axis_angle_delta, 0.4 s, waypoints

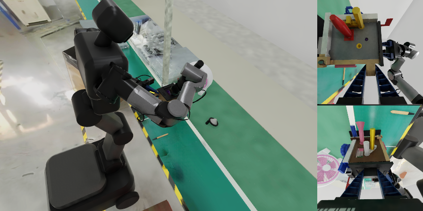R 361 -115 235, -6 50 -87, -100 -9 2, 38. L 281 -39 187, 58 -82 0, 0 0 100, 24. Camera -130 -892 1081, 31 62 -73, 90 -43 1

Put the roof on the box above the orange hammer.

right position: 0.0 0.0 -0.2; rotation: 0.19 -0.94 -0.30 0.3; gripper: 5.6
left position: 0.0 0.0 0.0; rotation: -0.25 -0.97 -0.04 0.2; gripper: 4.3
